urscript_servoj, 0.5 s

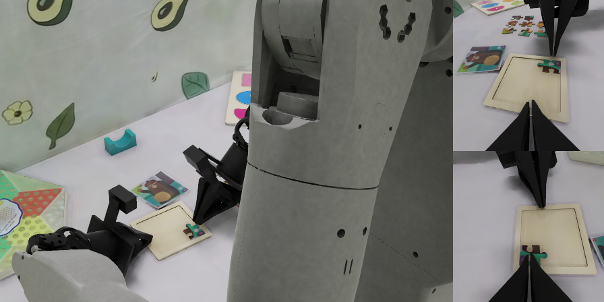R joints 9 -9 28 103 33 -27 66, 355 109 31, 2 74 -68, 99 -9 -8, 2. L joints -16 25 1 -94 -3 -8 77, 382 206 17, 12 -89 -45, -99 -12 -1, 3. Camera -329 611 823, 61 -51 -61, -64 -77 0
servoj([0.1545, -0.1496, 0.4899, 1.8002, 0.5789, -0.4723, 1.1543]) # right
rq_move(249) # right
servoj([-0.2771, 0.4325, 0.0132, -1.6342, -0.0439, -0.1470, 1.3495]) # left
rq_move(246) # left

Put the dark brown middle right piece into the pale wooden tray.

servoj([0.1335, -0.2007, 0.4191, 1.8061, 0.5375, -0.4460, 1.2145]) # right
rq_move(152) # right
rq_move(244) # left
